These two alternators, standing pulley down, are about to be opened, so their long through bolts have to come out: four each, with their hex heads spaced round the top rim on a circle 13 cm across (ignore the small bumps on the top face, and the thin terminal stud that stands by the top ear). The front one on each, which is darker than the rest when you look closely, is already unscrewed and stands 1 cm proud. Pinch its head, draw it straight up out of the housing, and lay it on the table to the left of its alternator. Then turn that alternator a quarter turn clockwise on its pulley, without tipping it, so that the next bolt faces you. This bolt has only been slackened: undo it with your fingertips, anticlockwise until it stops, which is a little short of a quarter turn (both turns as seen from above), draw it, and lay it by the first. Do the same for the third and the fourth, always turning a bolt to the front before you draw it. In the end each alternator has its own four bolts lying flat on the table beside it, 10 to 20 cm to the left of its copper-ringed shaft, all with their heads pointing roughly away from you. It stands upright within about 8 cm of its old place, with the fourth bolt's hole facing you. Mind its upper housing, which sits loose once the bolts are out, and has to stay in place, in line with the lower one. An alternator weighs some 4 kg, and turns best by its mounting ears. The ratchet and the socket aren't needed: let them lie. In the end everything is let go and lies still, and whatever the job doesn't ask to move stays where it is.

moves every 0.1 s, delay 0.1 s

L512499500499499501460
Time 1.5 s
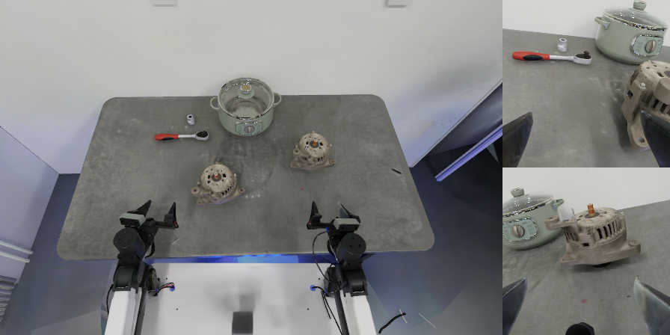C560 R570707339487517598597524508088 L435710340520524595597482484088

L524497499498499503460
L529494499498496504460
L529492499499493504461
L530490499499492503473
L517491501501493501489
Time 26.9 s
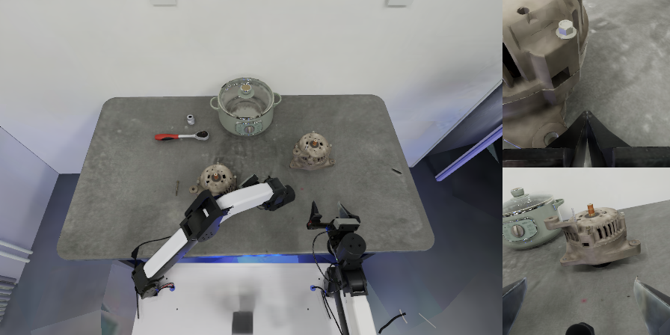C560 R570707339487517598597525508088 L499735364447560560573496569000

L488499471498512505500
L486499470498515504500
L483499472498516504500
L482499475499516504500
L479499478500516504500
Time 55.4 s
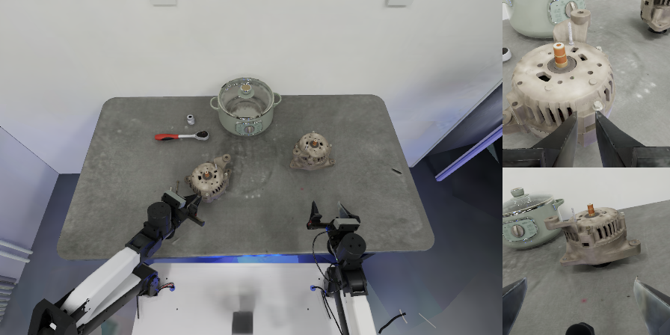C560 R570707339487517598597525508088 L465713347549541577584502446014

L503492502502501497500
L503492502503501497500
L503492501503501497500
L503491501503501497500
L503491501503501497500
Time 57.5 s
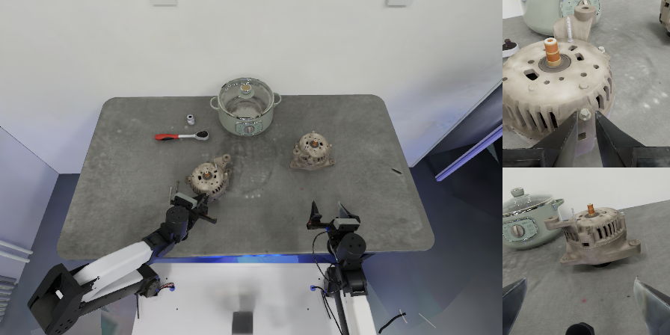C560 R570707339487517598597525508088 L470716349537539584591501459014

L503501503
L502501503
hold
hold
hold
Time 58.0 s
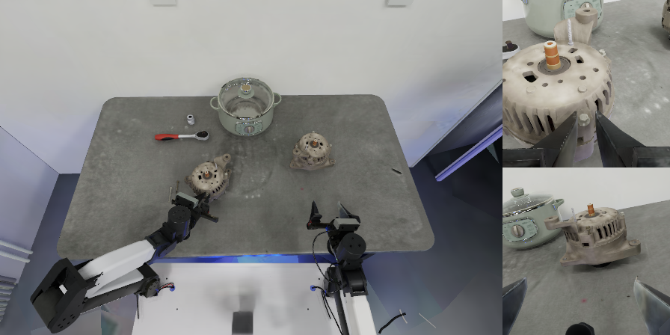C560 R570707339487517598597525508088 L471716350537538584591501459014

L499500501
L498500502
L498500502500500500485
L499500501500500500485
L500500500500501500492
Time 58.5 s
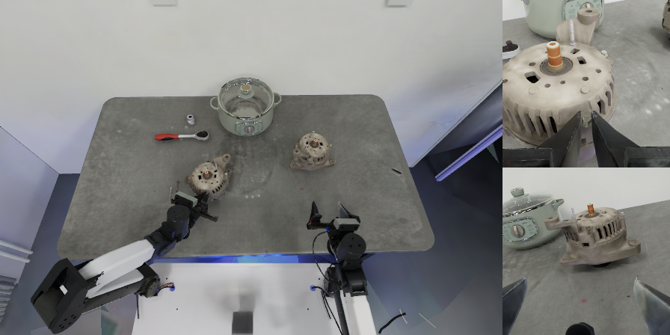C560 R570707339487517598597525508088 L471716351538538584591500459008

L500500500500501500492
L500500500501500500492
L500501500501494500492
L499500500500488500492
L498500501500481500492
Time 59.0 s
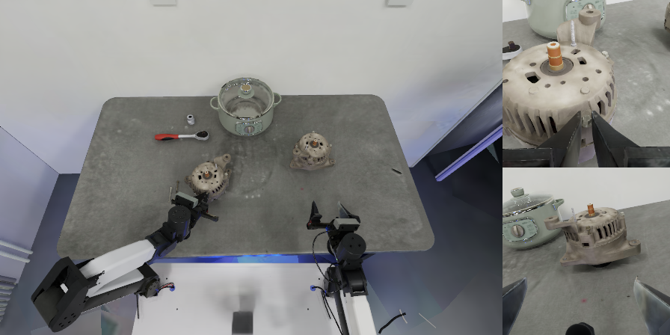C560 R570707339487517598597525508088 L471716351533538587593501464008

L497501501500478500492
L497500501500477499492
L496500501500477499492
L496501500500477499492
L496501500500477499492
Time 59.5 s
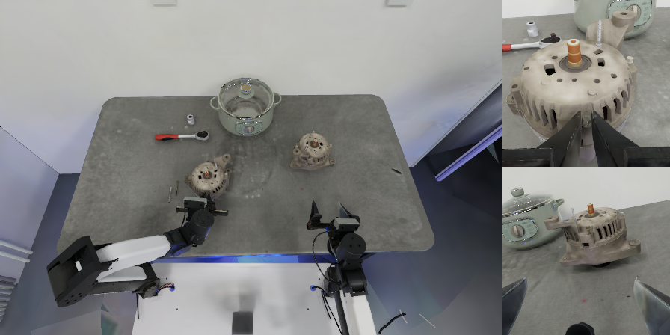C560 R570707339487517598597525508088 L471716351501538593600502498008

L496501499500478499492
L497501499500479498492
L497501499500481498492
L497501499500483499492
L497502499500485499492
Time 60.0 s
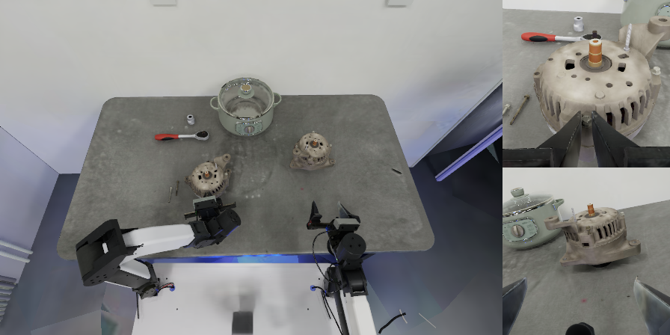C560 R570707339487517598597525508088 L471716351473538588596502529008

L497502499500486498492
L497502499500486498492
L497502499500486498492
L497502498501486498492
L498502498501486498492
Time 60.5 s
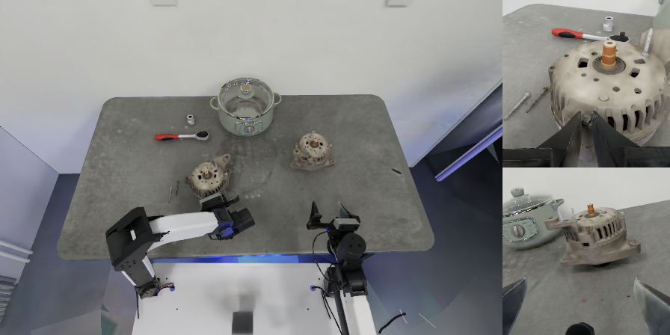C560 R570707339487517598597525508088 L470716351455537581588503548008

L497502499501486498492
L497502499500485498492
L498502499500483498492
L498502498500482498492
L498502498501483498492
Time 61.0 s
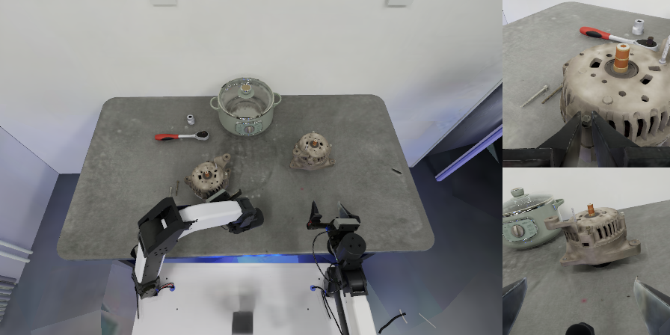C560 R570707339487517598597525508088 L471716351437537569575503566008

L498502498501484498492
L498500498501491498492
L498497499501497499492
L499492500500501499492
L499486500500503500492
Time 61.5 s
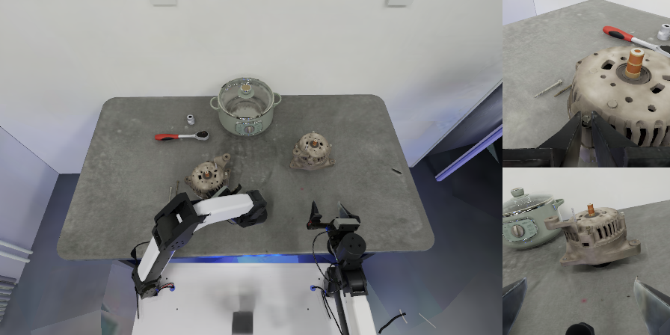C560 R570707339487517598597525508088 L470716351430538560565499576008

L499479501500506501492
L500477501500507503492
L500475501499508503492
L500473500499509503492
L500472500500509503492
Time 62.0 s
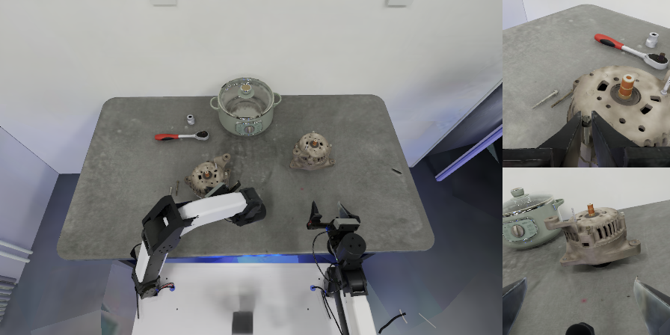C560 R570707339487517598597525508088 L470706351436539566572498570008

L501474500500509503492
L500484501499506503492
L500492501499503503492
L500498501
hold
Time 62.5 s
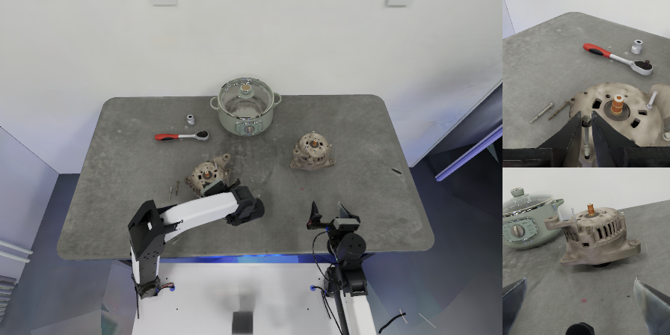C560 R570707339487517598597525508088 L470699351441539570576499565008

L500498500
L500498500
L499498500
L500498500
L500498501
L500498501
L500498500
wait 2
L498495498497503500492
L497492495494506499492
L489495494490510496492
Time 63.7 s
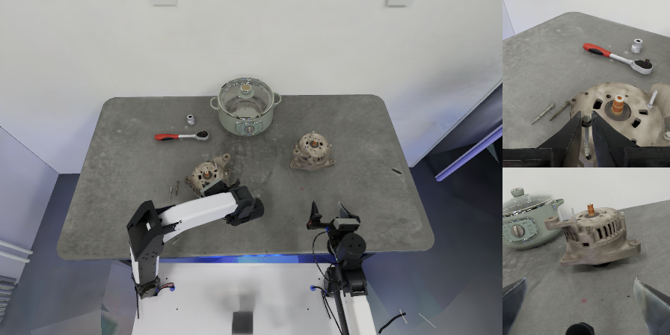C560 R570707339487517598597525508088 L469698350443541571578500563008

L482500494486513495492
L475507499485515494492
L471513504485516495492
L483510505490512497492
L486511508492511497492
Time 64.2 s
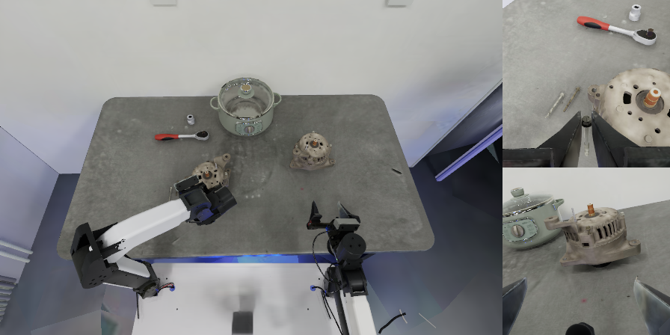C560 R570707339487517598597525508088 L456700349460560570588503547008

L479516509491512496492
L477515509491511495492
L481515511492512494492
L479519513492513494492
L479518514492513494492
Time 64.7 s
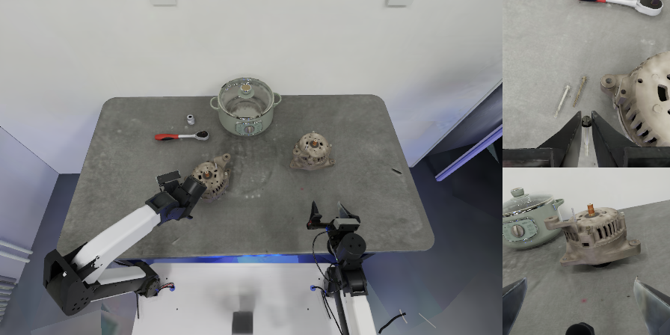C560 R570707339487517598597525508088 L444709352475573563594503534008

L481517515493514494492
L481519516493514494492
L482519517494513494492
L484520519494514494492
L484521520493514494492
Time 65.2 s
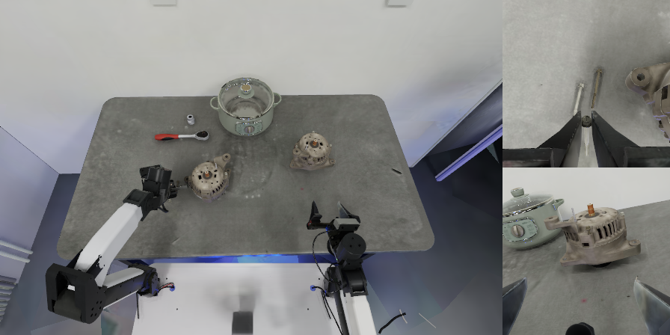C560 R570707339487517598597525508088 L432720358491584554598498519008

L486519519494513494492
L488519522494514494492
L490521525494515493492
L494516521495513494492
L500515521496511495492
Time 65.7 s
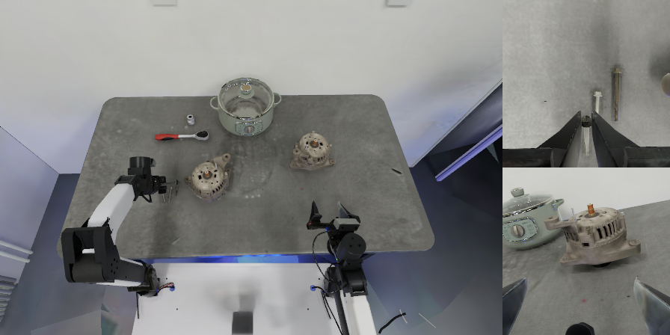C560 R570707339487517598597525508088 L424732366507591540600491503008

L503515522497510496492
L503512516498507496492
L503509513500504498492
L504511511
L503513510
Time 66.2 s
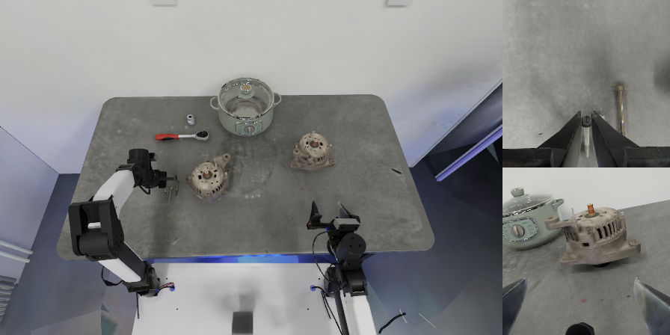C560 R570707339487517598597525508088 L425738372514593535599487496008

L503513507
L503512504
L503511503
L503511502
L503510501
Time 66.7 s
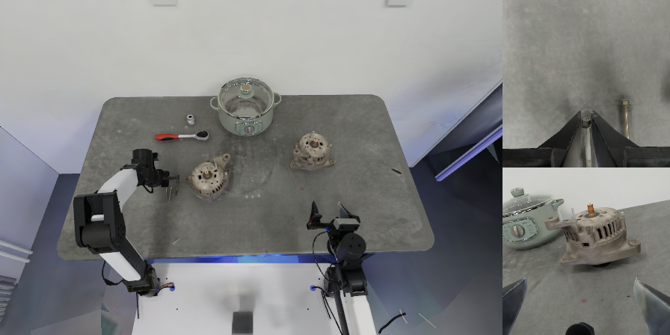C560 R570707339487517598597525508088 L426742375514592536599487495008

L503510500
L503511500
L503509499
L502506498
L502504498500501499514
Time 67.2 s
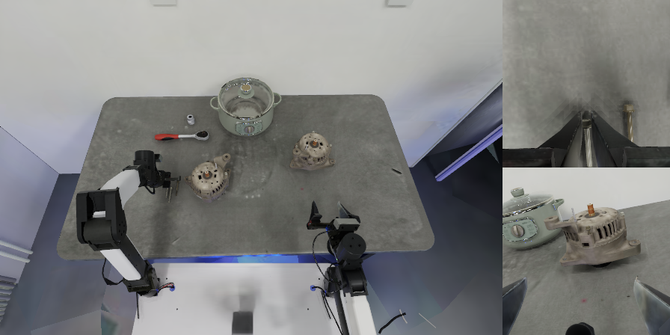C560 R570707339487517598597525508088 L426744376514592536599488494007

L502504498500501499506
L502502499
hold
L502501501
L502501501
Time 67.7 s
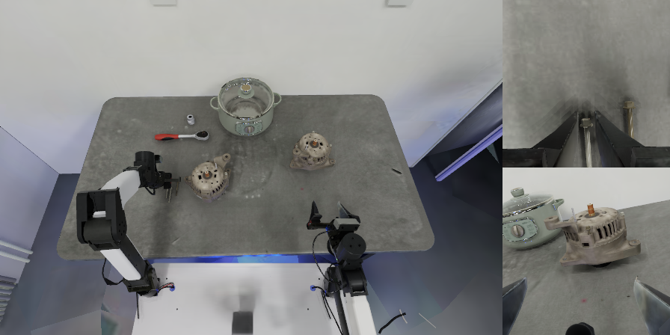C560 R570707339487517598597525508088 L426745375514592536599487494013

hold
hold
L502501501
hold
hold
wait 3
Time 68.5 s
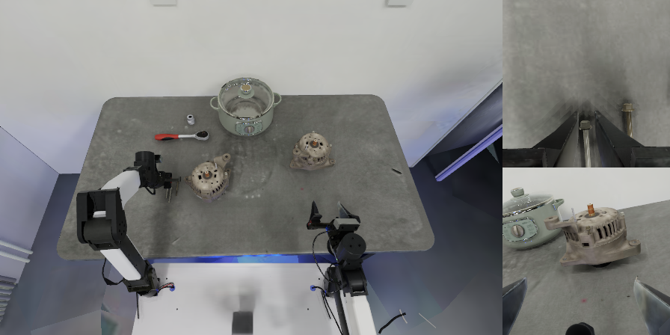C560 R570707339487517598597525508088 L426745375515592537599487494013

L500494498
L500487496
L501480493503505499500
L501476495509509499500
L505479492513514498500
L508483490515517498500
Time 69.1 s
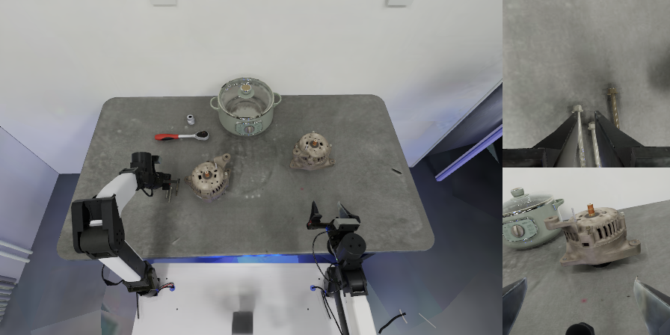C560 R570707339487517598597525508088 L428739371521589540598485484013

L512485489516518497495
L515485488517518498495
L519486488517518498489
L521486490518518498491
L524488493518518497500
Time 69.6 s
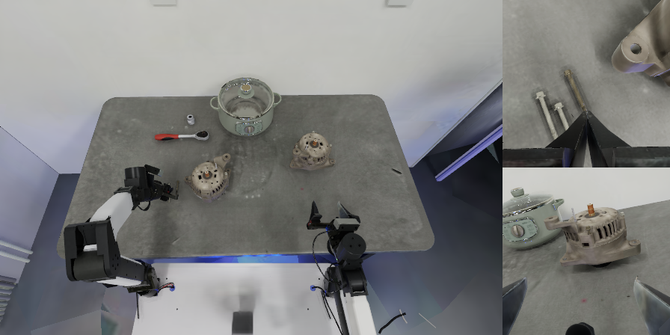C560 R570707339487517598597525508088 L436736362537578550588486455000

L524489496517517497500
L516491500512512499500
L514492505511510499500
L513495508511510499500
L514496508511510498500
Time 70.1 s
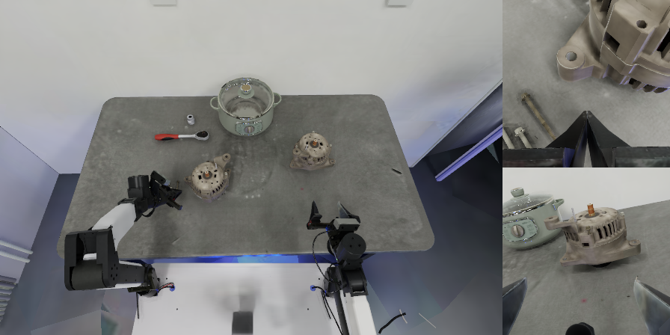C560 R570707339487517598597525508088 L445735361551568553577492437000

L510495507510507499500
L507495508508506499500
L505496509507505500500
L505496509506504500500
L505495510507504500500
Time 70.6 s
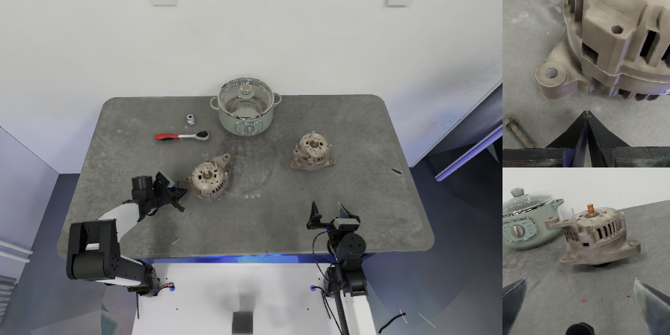C560 R570707339487517598597525508088 L448736363556563553571496430000

L505496510507504499500
L503495508506504499500
L502494506504502500500
L500494505503501500500
L499494504
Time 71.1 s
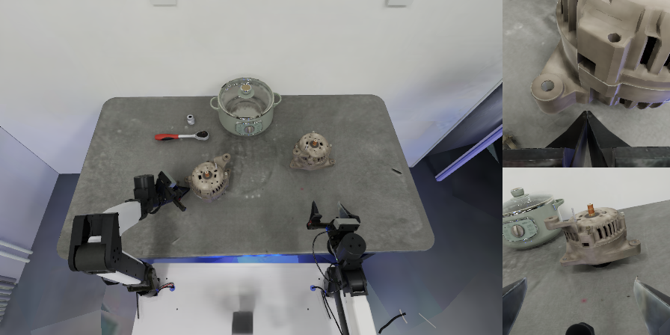C560 R570707339487517598597525508088 L450736364559561553568498427000

L499494504
L499494504
L499495504
L499495503
L499494504
L499494504503500500500
L499494503
L499494503
L499495503
L499495504
L499495503
L499494507
L498493511
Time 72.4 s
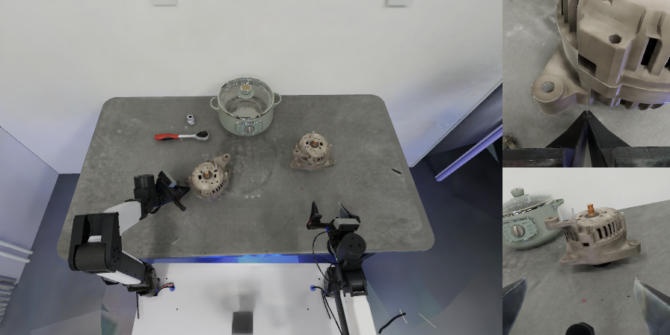C560 R570707339487517598597525508088 L450736365559560553568498427000

L498492517
L498492520503501499500
L500493525504504498500
L501491532507505497500
L505490534510509495500
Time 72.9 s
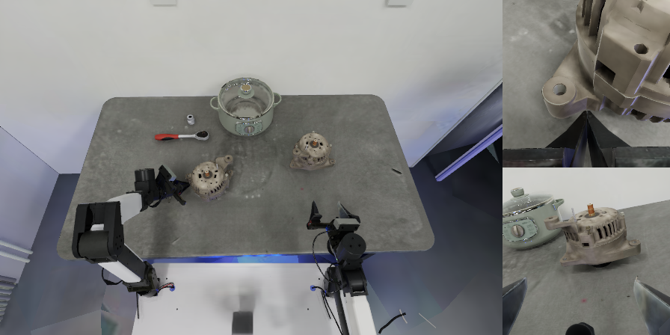C560 R570707339487517598597525508088 L450737372563559550565494424000

L509490534511513492500
L515490532512515490500
L519490530512516489500
L521489525512515490500
L523490520511515490500
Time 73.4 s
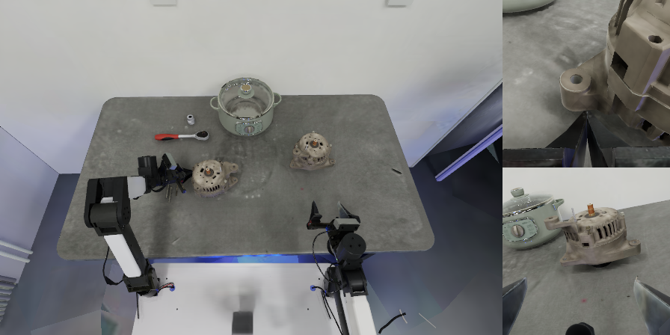C560 R570707339487517598597525508088 L455737385579544542549495413000

L514490508509511492500
L504490498506508495500
L493486492504503497500
L484484490502499499500
L484469502501490501500
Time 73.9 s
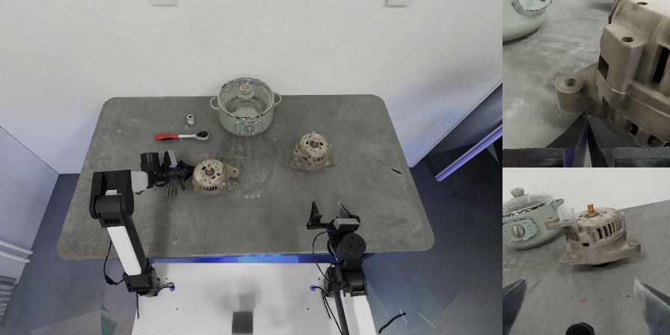C560 R570707339487517598597525508088 L457734385586536537540498408000

L488456513499483502500
L498450519499479503500
L504453518497477502500
L513459515497477502500
L518461513497476502500
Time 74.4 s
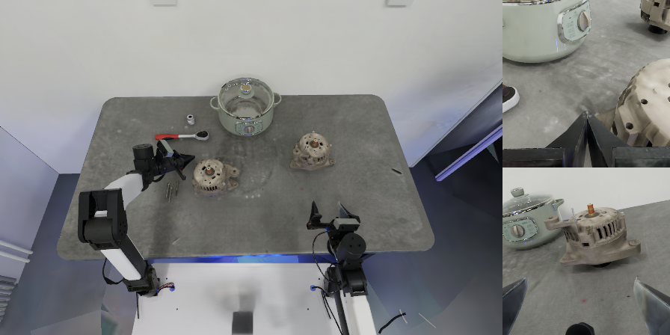C560 R570707339487517598597525508088 L457714390570540559565499424000

L524465509497476501500
L527468506498475501500
L529474504498477501500
L528478502498478501500
L519483502499482500500
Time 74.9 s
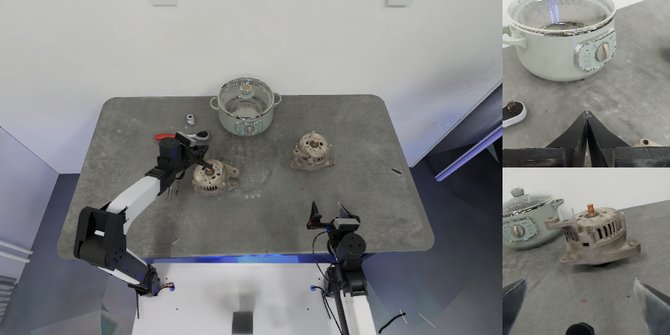C560 R570707339487517598597525508088 L473703391547546575585498448000

L521486500500482500500
L525487499500481500500
L524488498500483500500
L522491497500483500500
L524494496500481501500
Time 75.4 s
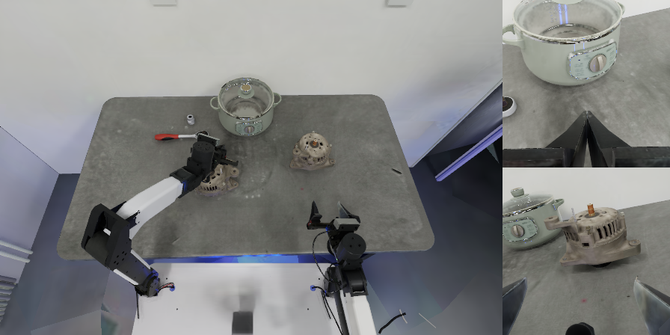C560 R570707339487517598597525508088 L487700389528548583595499468000

L522495495500483500500
L520499494500482500500
L523501493500480500500
L519502493500483500500
L516506492500482500500
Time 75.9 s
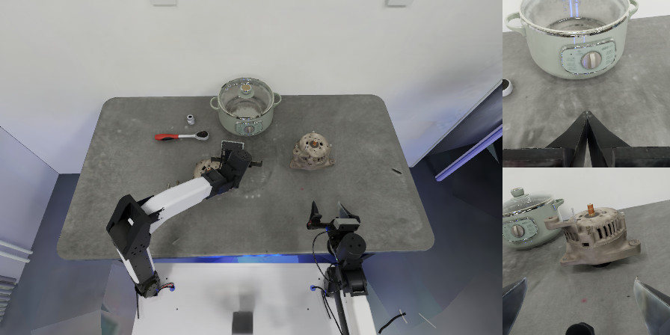C560 R570707339487517598597525508088 L502702384508551586600501490000

L518509492501479500500
L513508493501484500500
L510513491501483501500
L511515492502479500500
L505512493501484501500
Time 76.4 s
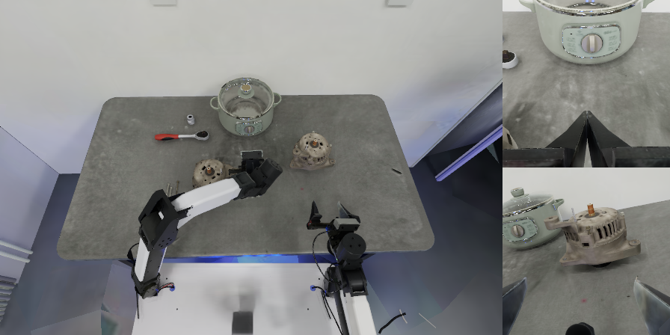C560 R570707339487517598597525508088 L511710381484551584599502517000

L500517491501484501500
L499518495503480500500
L491531496503476502500
L486535493503477502500
L485517498504484501500
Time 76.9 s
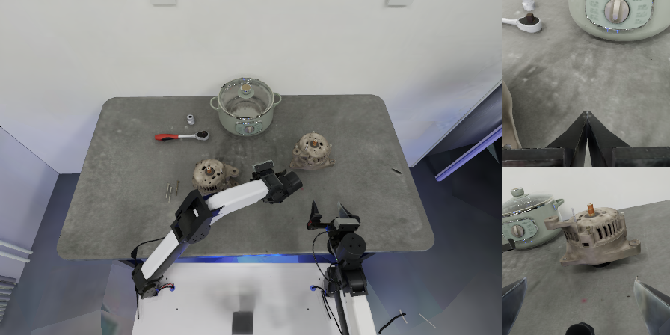C560 R570707339487517598597525508088 L512725377461552576590505543000

L481511502504486500500
L480509507505487500500
L478514507504488501500
L480512506504490502500
L485505506504492501500
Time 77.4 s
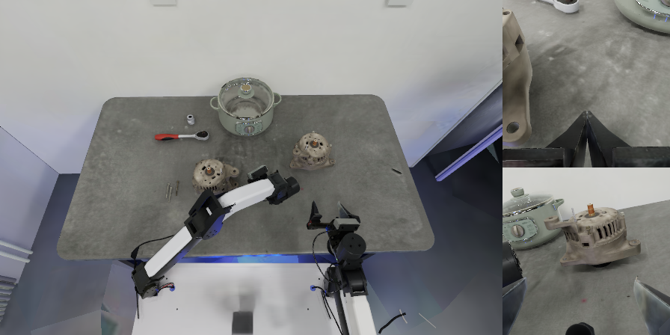C560 R570707339487517598597525508088 L504733378448551568580503559000

L487502506504494501500
L487500506503496501500
L489499506503497501500
L491498506503497501500
L492496506503497501500
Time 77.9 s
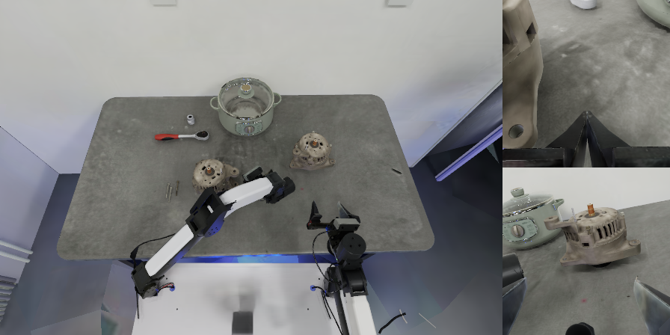C560 R570707339487517598597525508088 L500736379443550566576502565000

L491498505503497502500
L491499504503497502500
L493497504503498502500
L496495504
L497494504
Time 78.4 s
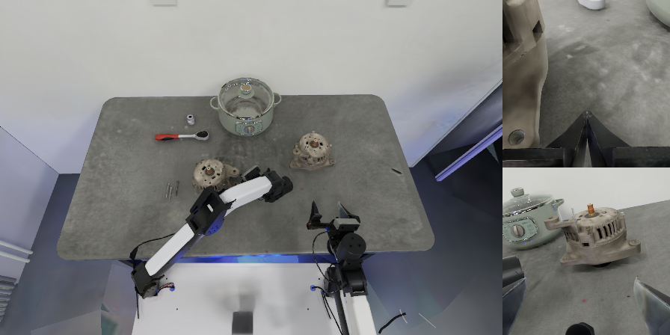C560 R570707339487517598597525508088 L498737380441549564574501567000

L497494503
L497494503
L497494503
L497495503
L497495503
L497495503
L497495503
L497495503
L497496502
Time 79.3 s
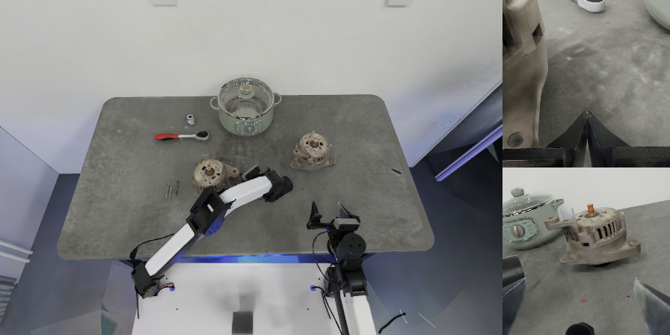C560 R570707339487517598597525508088 L498737380441548565574501567000

L498497501
L499498501
L499497501
L499497501
L499498501
L499498501
L499497501
L499497501
L499497501
L499498501
L497497498
L495497495
L493495490
L492494486
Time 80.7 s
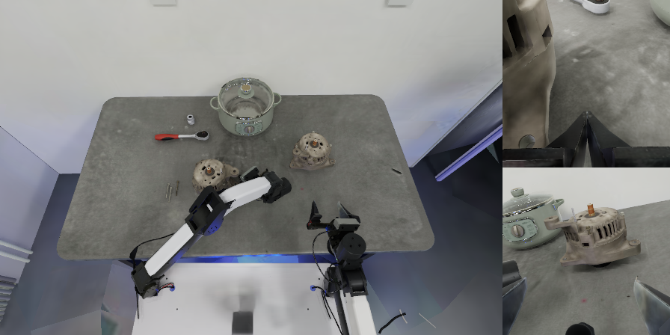C560 R570707339487517598597525508088 L495737378439547564574503568000

L493495482501504499500
L495496481501508498500
L493497478500513500500
L491498478499517501500
L490498479499520502500
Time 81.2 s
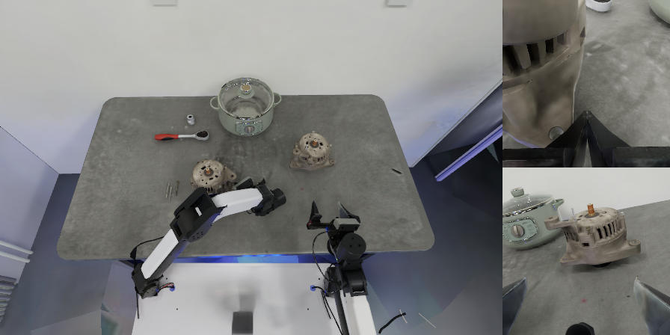C560 R570707339487517598597525508088 L492736367451547574583499556000

L491498480499521502500
L490498482499522502500
L488499483499523502500
L486498484500523501500
L484497486500522502500
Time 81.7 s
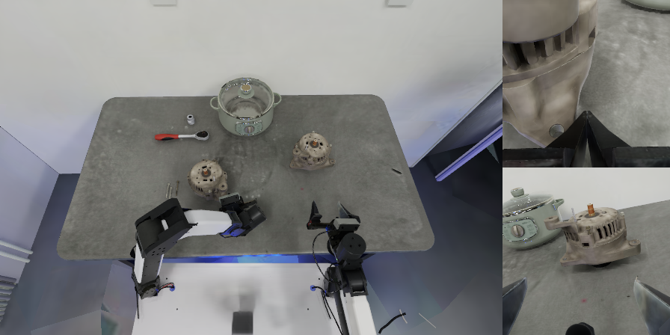C560 R570707339487517598597525508088 L487736357480548585597498524000

L487496490501519502500
L489496494502515502500
L504494497502508502500
L517492499502503502500
L514475488502507500500
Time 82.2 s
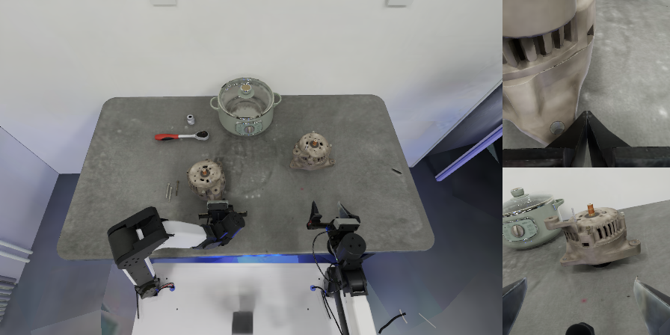C560 R570707339487517598597525508088 L486735353496548588600501503000

L504459474503514497500
L488461475503515497514
L479474480503514499514
L474482483502514501510
L485486490502510500500
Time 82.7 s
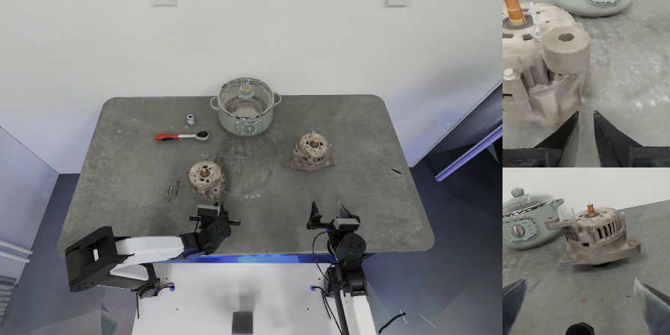C560 R570707339487517598597525508088 L479721343515544588599499484012

L479481500503513500500
L466474506504517499500
L475475510505515499500
L494487508504512501500
L501493507503509501500
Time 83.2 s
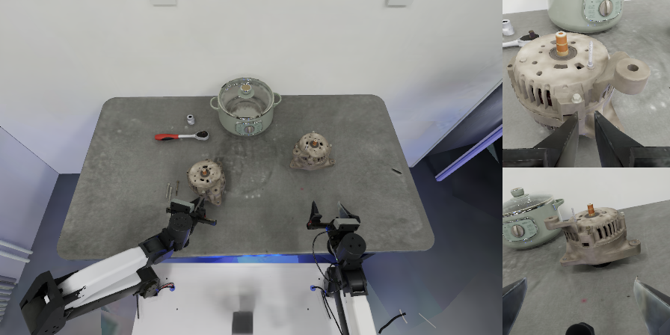C560 R570707339487517598597525508088 L467715345529542586595499468012

L501489507503506499500
L501488507504505498500
L502487507504505498500
L502487507504505498500
L501487507504504498500
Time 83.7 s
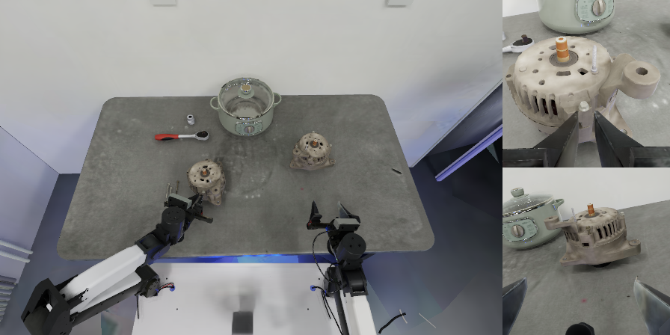C560 R570707339487517598597525508088 L466714348534541585593501463012

L502488505504503498500
L504489502503502498500
L504490501503502498500
L503491501503501498500
L503492501503501498500
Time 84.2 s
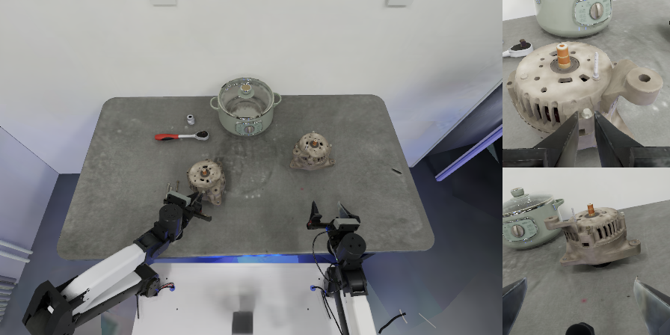C560 R570707339487517598597525508088 L466713349535541584592501461012

L502492501503501498500
L503492501503501498500
L502492501503501498500
L502492501503501498500
L503492501503501498500
L502491501503501498500
L503491501503501498500
L502491501503501498500
L503495504502502498500
L503499507502503498500
L505500507503503498500
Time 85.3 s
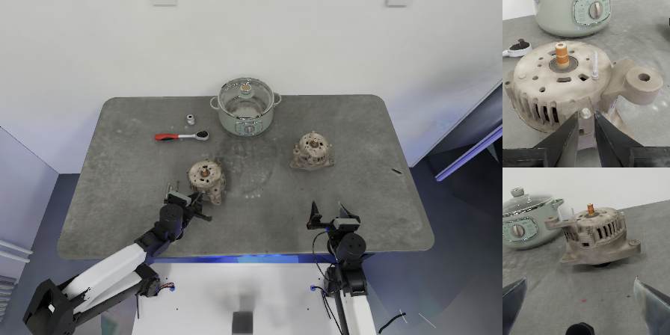C560 R570707339487517598597525508088 L466714350536541584592501461012

L505498506504503497500
L505497506504503497500
L505496506504503498500
L504495504503503498500
L503497503502502499500
